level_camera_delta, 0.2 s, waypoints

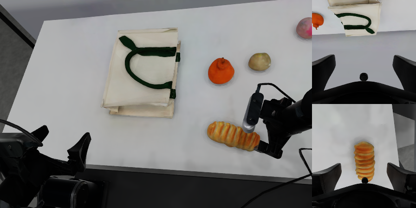R 171 613 181, -23 97 9, -41 -2 -91, 89. L -279 425 141, 19 49 85, -98 0 22, 99. Camera 726, -17 89 42, 98 18 0

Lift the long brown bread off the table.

R493518502498492498499
